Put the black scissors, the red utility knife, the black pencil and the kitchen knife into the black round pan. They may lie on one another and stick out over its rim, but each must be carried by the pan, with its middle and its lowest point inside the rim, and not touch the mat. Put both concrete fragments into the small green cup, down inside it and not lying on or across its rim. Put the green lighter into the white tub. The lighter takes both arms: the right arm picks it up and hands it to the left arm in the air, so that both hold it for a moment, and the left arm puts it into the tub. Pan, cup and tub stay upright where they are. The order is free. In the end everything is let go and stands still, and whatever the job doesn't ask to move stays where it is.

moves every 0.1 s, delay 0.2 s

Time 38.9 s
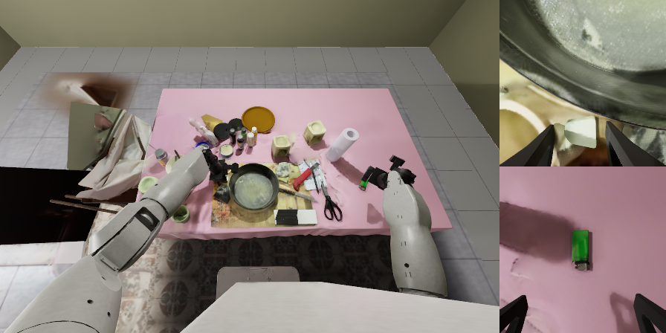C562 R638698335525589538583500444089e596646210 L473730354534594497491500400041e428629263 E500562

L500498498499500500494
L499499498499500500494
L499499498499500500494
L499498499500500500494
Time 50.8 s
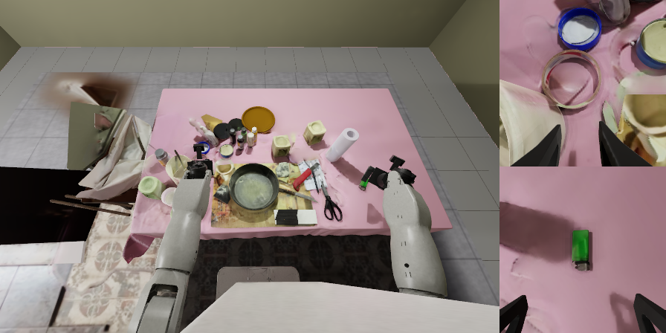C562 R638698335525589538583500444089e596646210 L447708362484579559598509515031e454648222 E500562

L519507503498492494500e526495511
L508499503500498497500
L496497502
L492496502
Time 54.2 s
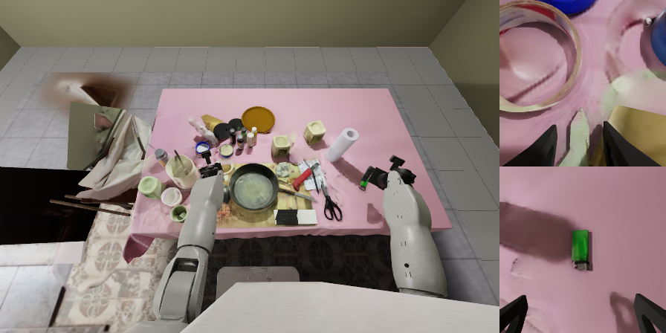C562 R638698335525589538583500444089e596646210 L454730366482582554595500532038e464646235 E500562

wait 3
L500499500500501500495
L500499500500501500495
L500499500500500500493
L500499499500500500493
L500500499500500500493
L500499500500500500493
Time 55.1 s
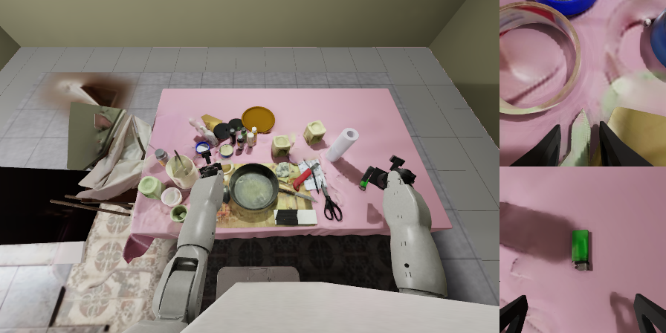C562 R638698335525589538583500444089e596646210 L454730366482582554595500531030e464646236 E500562

L501499500500500500493
L501499500500500500493e495498500
L501499500500500500493e495498500
L501499500500501499495
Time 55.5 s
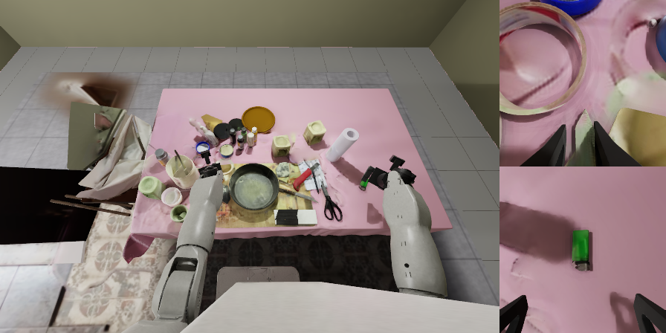C562 R638698335525589538583500444089e596646210 L453730366481582554595501532023e463646236 E500562

L501499500500500499495
L502499500500500499507
hold
hold
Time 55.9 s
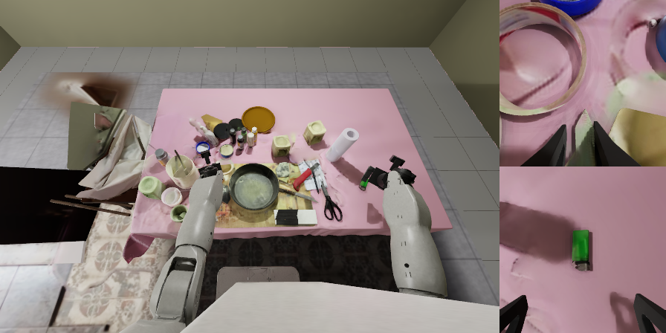C562 R638698335525589538583500444089e596646210 L453730366482582554595500532022e462646236 E500562

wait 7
L501498500
L501497500
L501498500
L501498500
L501498500
L501498499
L501498500
L501498500
L501498500
L501498500
L501498500
L501498500
L501498500
hold
hold
hold
hold
L500498499500500500519
L500499499499500500519
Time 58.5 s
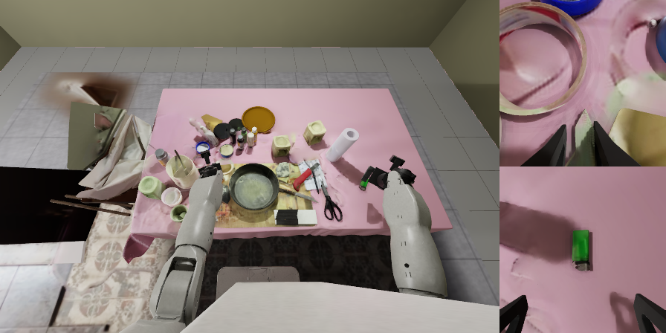C562 R638698335525589538583500444089e596646210 L453730367482582554595500532022e462646236 E500562

L498499499500500501512
L497498501
L498498501
L498498500
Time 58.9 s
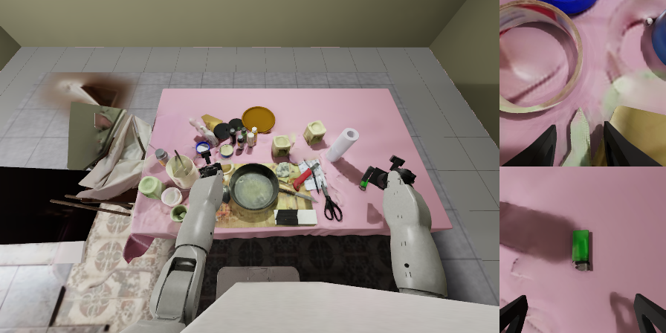C562 R638698335525589538583500444089e596646210 L454730366483582554595499531039e462646235 E500562

L499493498499505501500
L499487496498510500500
L500490491496519500500
R500498501 L495493491496524500500
L492498491496520500500
L490501492498513501500
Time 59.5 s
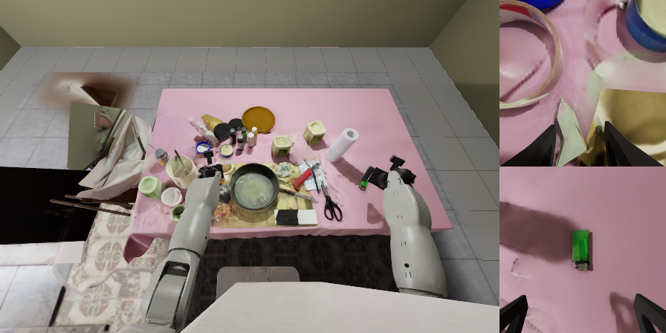C562 R639698335525589538583500444089e596646210 L457728364494585553599499512040e455647233 E500562

L492501497500505502500
L496501499
L497497502
L497497503e495497502
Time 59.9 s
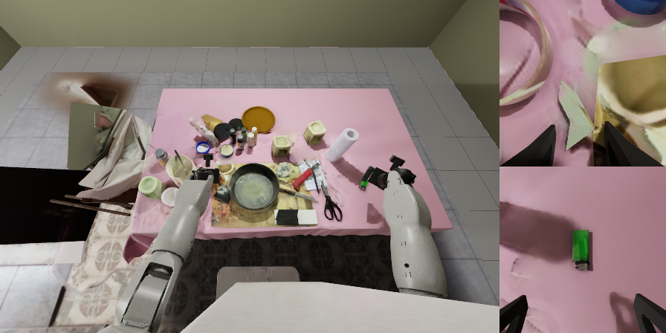C562 R639698335525589538583500444089e596646210 L455730360503587550600499496040e444646231 E500562

L497497502e495497502
L497497502
L497497502
L498497502
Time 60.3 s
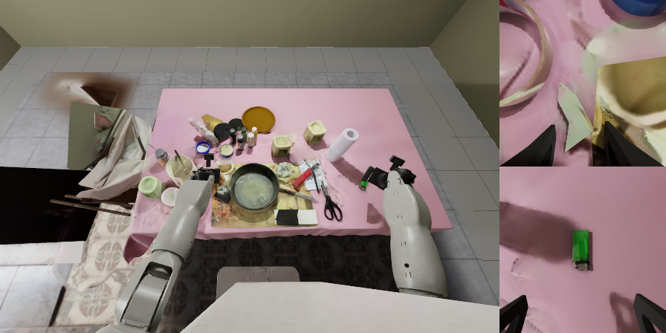C562 R639698335525589538583500444089e596646210 L456730361502586550600500496040e443646232 E500562

L498497502
L498497501
L498498501
L499498501
L499498500
hold
hold
L499498501
L499498501
L499498500
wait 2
L500498500
L499498502500500500495
L499498503500500500495
L499498501500500500493
L498500499499500501493
L498499499500500501493
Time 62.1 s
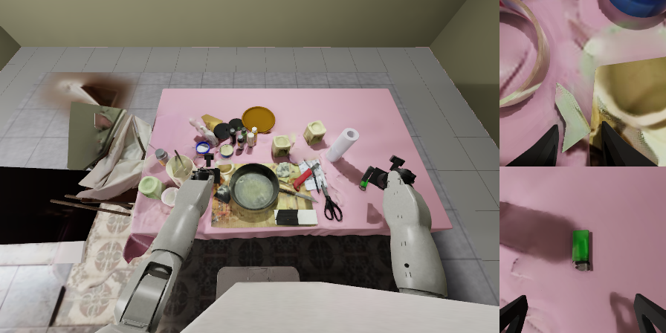C562 R639698335525589538583500444089e596646210 L456730361504586551600498496035e443646232 E500562

L499499499500500500493
L500499500500500500493
L501498501500500500493
L501498500500500500493
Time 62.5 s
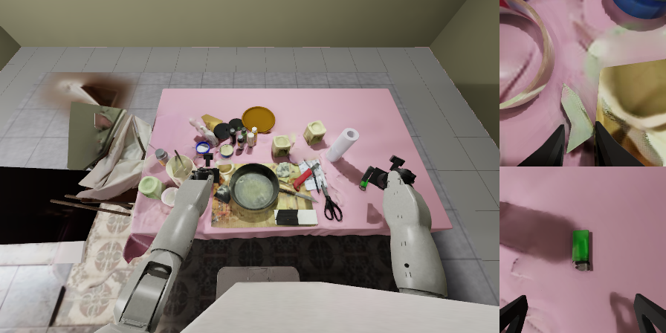C562 R639698335525589538583500444089e596646210 L455730361503586551600499496025e443645232 E500562

L500499499499500500495
L500499499500500500507
hold
hold
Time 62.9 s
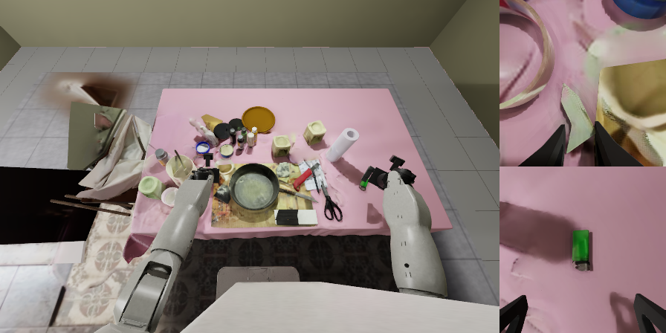C562 R639698335525589538583500444089e596646210 L455730361503586551600499496024e443645232 E500562

L500497501
L500497501
L500498501
L500498501
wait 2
L500493500
L500488500
L501477501
L500468501
L498455501501507506500
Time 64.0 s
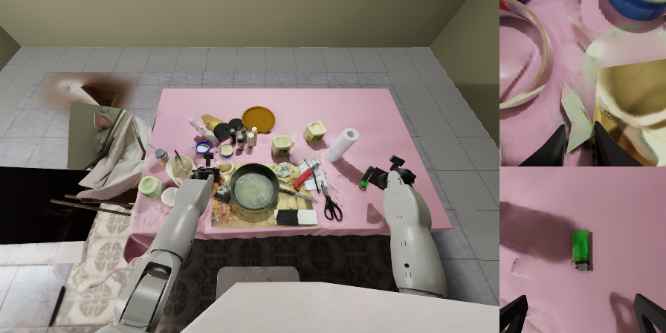C562 R639698335525589538583500444089e596646210 L456728361503586550600499496024e442645231 E500562

L498446500502513511500
L494449498504520517500
L491457496505524521500e435477502
L484469484504527524500e423468499
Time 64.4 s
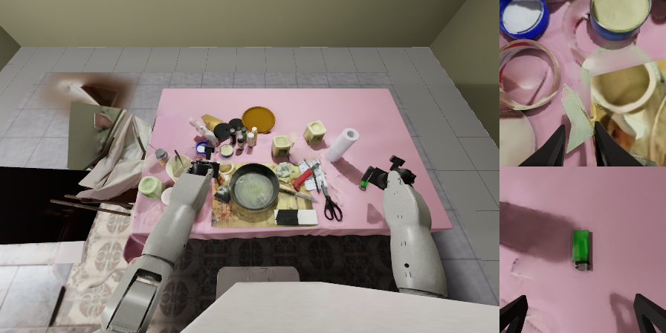C562 R639698335525589538583500444089e596646210 L457711361500585552598509484024e435644228 E500562

L477470475504530527500e416460496
L468474462505533530500e408450488
L463477451506537532500e402440484
L459483440506540535500e400431480
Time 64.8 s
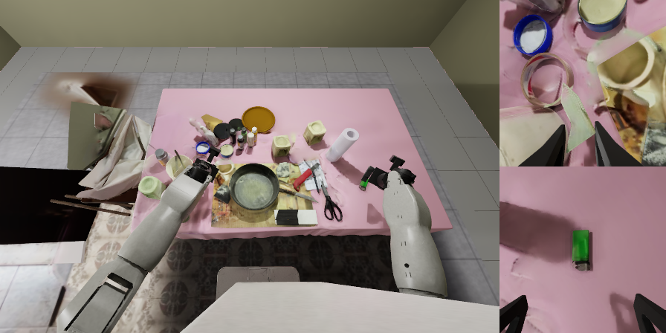C562 R639698335525589538583500444089e596646210 L454704356495583556586531461024e416638227 E500562

L456488430506544537500e401423478
L455490426496546536500e404415489
L454492422486547535500e408409502
L452494420476548534500e415405513
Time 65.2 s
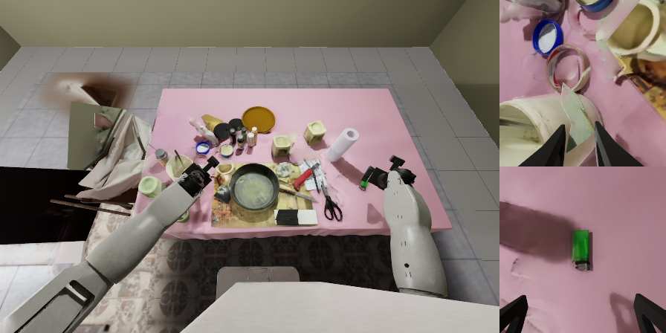C562 R639698335525589538583500444089e596646210 L447700348492578562564552443024e398627225 E500562

L448490422469547534500e425405522
L442489423465546535500e435409526
L436489424462544535500e446417526
L436492428460540535500e460431526
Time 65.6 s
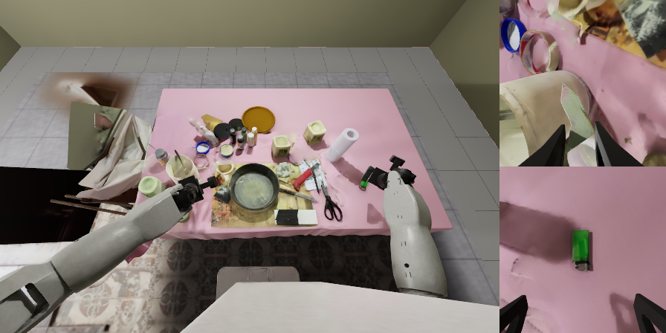C562 R639698335525589538583500444089e596646210 L443702332495585552529551419024e383613227 E500562

L438493435460538534500e473446526
L446493447465532530500e483461523
L453493459470527526500e490473520
L467492477481517518500e495483514
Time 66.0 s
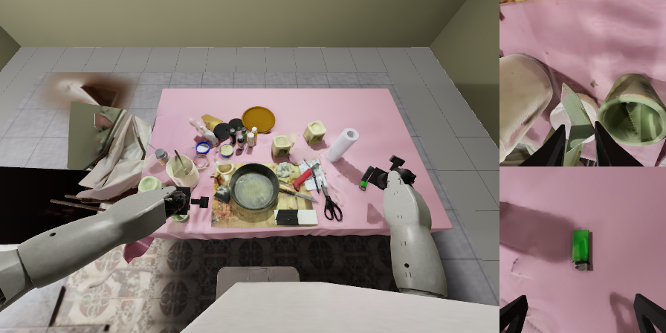C562 R639698335525589538583500444089e596646210 L432703315487595527487525404024e373598233 E500562

L483491495492508509500
L496492505
L501495503
L501497500
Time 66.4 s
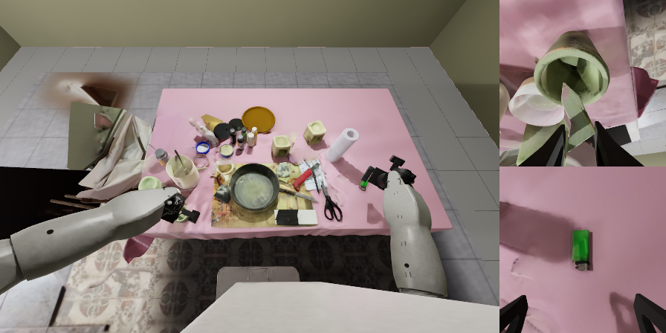C562 R639698335525589538583500444089e596646210 L423702306472595510465499406024e371593237 E500562

L500498500
L500498500
L501498500
L500498500
L500498500
L500498500
L500498500
L500498500
hold
R504512505499499501465 L501514500
R507526510498499501465 L501530500
R513543515497500501479 L502533499
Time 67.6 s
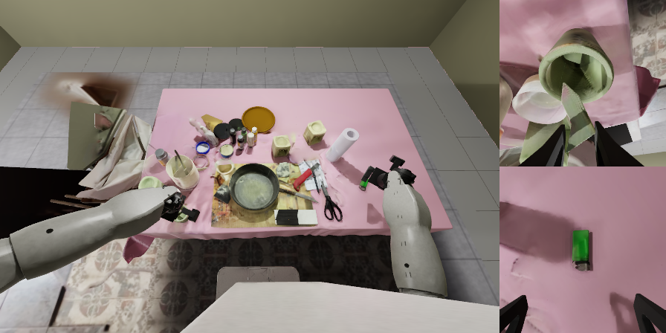C562 R639699335525589538583500444082e597645211 L423702307472595510465500406024e372594238 E500562

R516551519497500502500e529487531 L510528493
R512548514e527487526 L509520495
R514540507 L507515499
R513525502 L503511499
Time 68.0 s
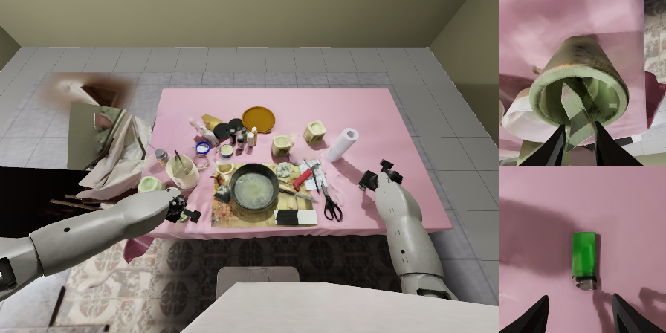C562 R640718340522591535584501446053e602643218 L423712308471595511466500406024e375598239 E500562

R504516501 L504509497
R500511502 L504505496
R500510501 L503503497
R501506502e507495504 L502502497
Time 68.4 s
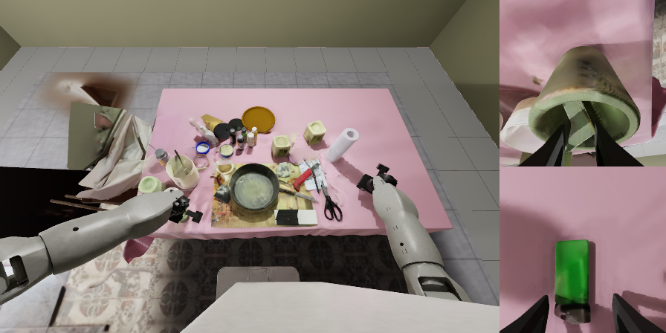C562 R644728341523591535583500445053e606641223 L423715309471595511466500406024e377601240 E500562

R500504502e508495503 L502501497
R500503500 L503501497
R502501498 L503501497
R499501498 L502500498
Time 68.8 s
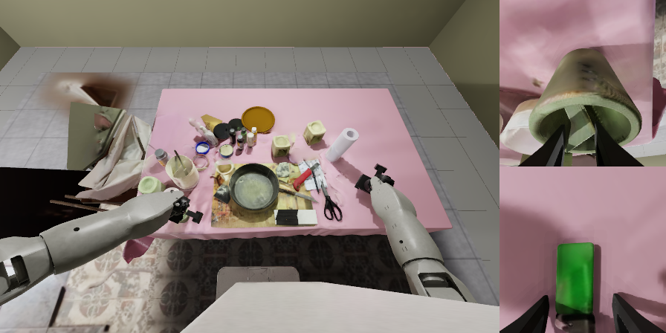C562 R644730342523591535584500445053e608641225 L423716308471595511466500406024e377601240 E500562

hold
hold
hold
hold
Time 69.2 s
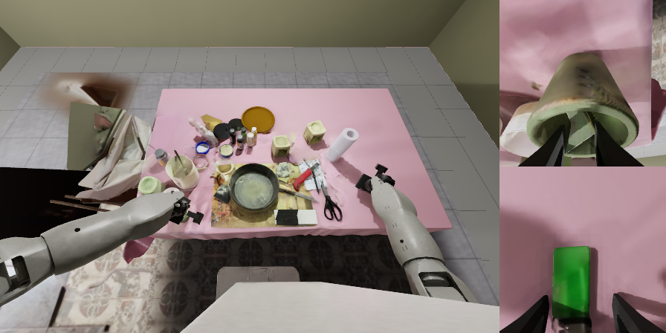C562 R645730343523591535584500445053e608640225 L424716308471595511465500406024e377601239 E500562

hold
R499500499500500500460 L500499500500500500514
R499500499500500500460 L500499500500500500508
R502499497499500499461
R504499496498500499471
R503499496498500499471
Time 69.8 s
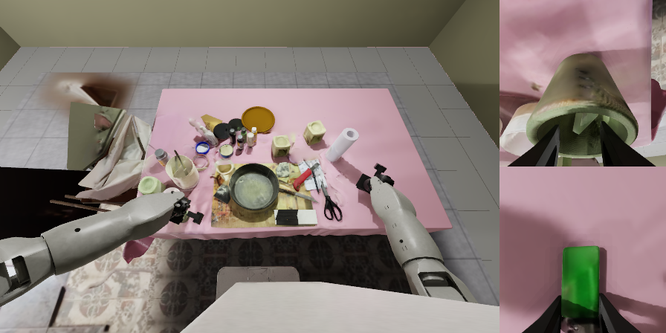C562 R643730344522590537584502445030e608640225 L424716308471595511465500406033e377601239 E500562

R502500497499500499471 L500498500
R501500498 L500498500
R502499498
R502499498 L500498500
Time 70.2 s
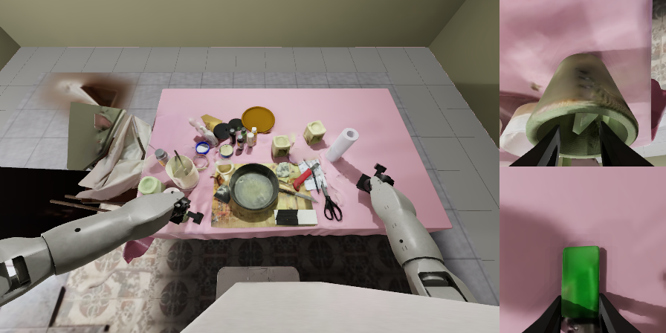C562 R644730343522590536584501445030e608640225 L424717308471595511465500406032e377601239 E500562

R501500498 L500498500
R500485498 L500489500
R500469499 L500480500
R483451502504490503490 L500468500500498496500
R466438508508481505490 L494461502500497494500
R459435507510474506490 L490455504499495487500
R458439502509472505490e561466471 L490455503499494482500
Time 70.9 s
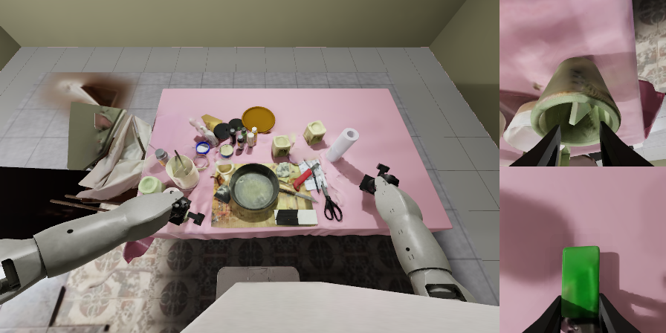C562 R640720339520591536588500452030e611640218 L426710306475596509466500406032e374598238 E500562

R453448498509470504490e565459480 L492459501499493481500
R441449498510466506490e565454488 L495467497497493481500
R425453498511462507490e558455495 L507474496496494480500
R415459495511460507490e549459502 L517476502497494480500
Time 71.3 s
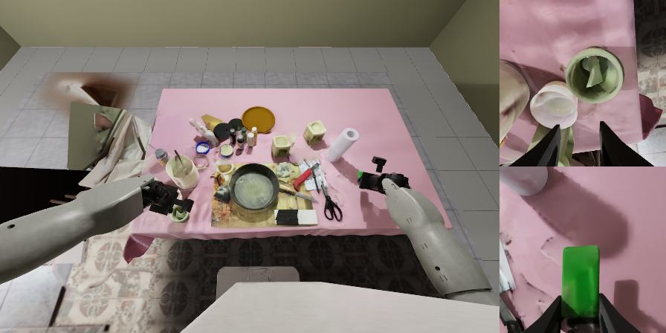C562 R626705339501588547598508482030e627632208 L425693309500600507475507403032e366585232 E500562

R410469492511461507490e537467509 L528478507498494480500
R414476493510464507490e523477516 L534481508498494480500
R427480499510470506490 L538486508498494480500
R434479506510473506490 L540488509498494479500
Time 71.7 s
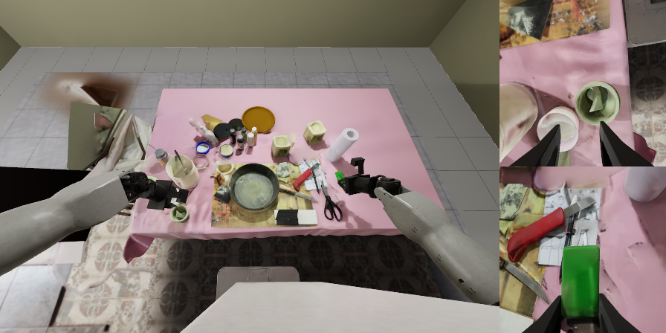C562 R596697333470582549594517530030e641621208 L434684310529596504486508401032e363581230 E500562

R431480504509473506490 L540489510498494479500
R431481503509473506490 L540489510498494479500e510520500
R429480503509472507490 L540489510498494479500e511523499
R428480503509472507490 L542492506497494478500
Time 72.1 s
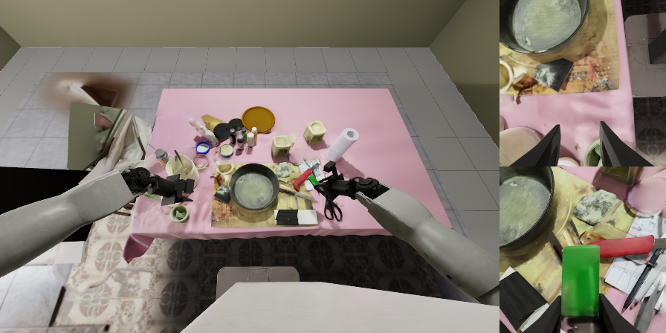C562 R569696330447575540574517565030e642619216 L450679314556583505497508400032e365585230 E500562

R426480503509472508490e476513533 L542496503496494479500
R426480502509473508490e472514535 L541494508497494479500
R425482500508473507490 L541496510498495483500
R425481498508471507490 L541501509498496486500
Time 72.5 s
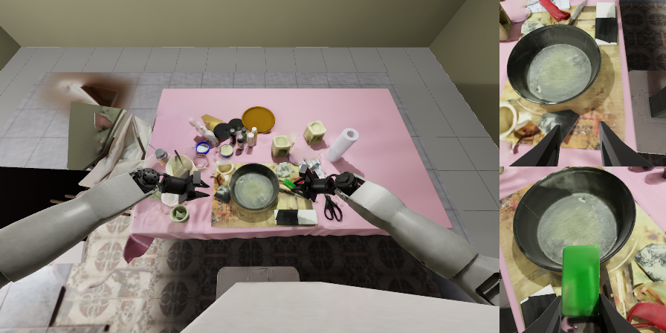C562 R543694327430567523542514590030e636623228 L466675317578563508508503400032e370594231 E500562

R428479502509473507490 L540507506499498492500
R429480502508474507490 L538511506500499497500
R443481502506479506490 L528509505
R457483503505484505490 L520508502
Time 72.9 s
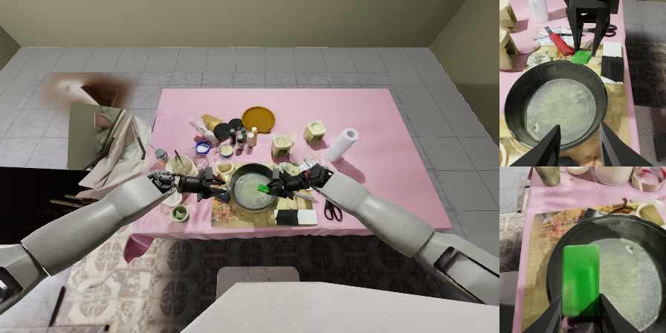C562 R517693324421561500505506600030e624628241 L481677321586549511513500401032e377605233 E500562

R476484503503491503490e483502512 L508501504
R493489503501497501490e493500503 L500499504
R497492499 L497498504e501501498
R497493497 L497499503
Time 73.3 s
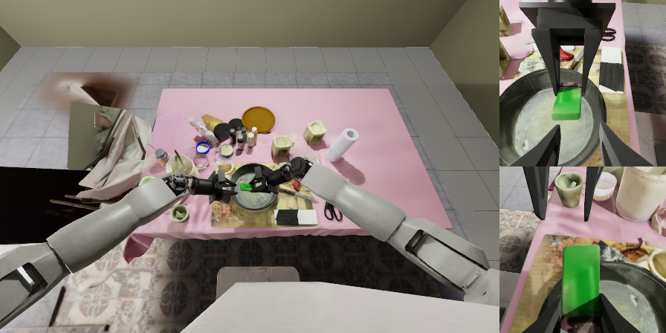C562 R502689325419558490487500599030e614630250 L489680320587548511513499401032e382610235 E500562

R497492498 L498498502
R497491500 L500500497
R498492500
R498494500 L499498501
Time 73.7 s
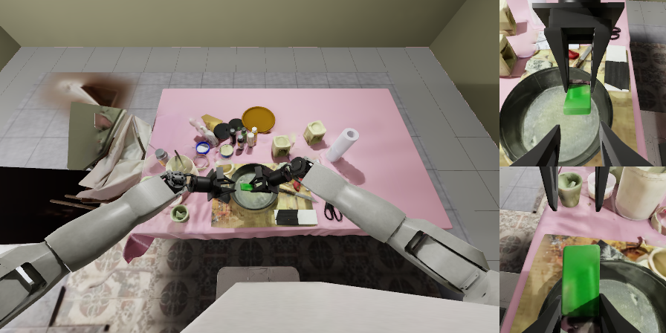C562 R503690325419558489487501599030e614631250 L488679322586549512514500401032e382610235 E500562

R499495500
R499497500 L500498501
R499497500 L500498501
L500498500
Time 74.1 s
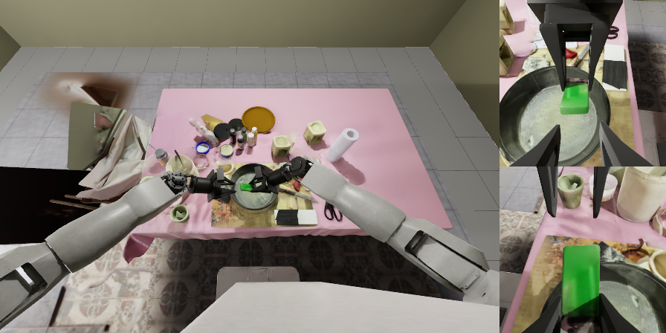C562 R502689325419558489487501599030e614631250 L488680322586549511513500401032e382610234 E500562

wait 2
L500498500
L500498501
L500498500500500500526
L501498500500500500526
L500498500500500500516
hold
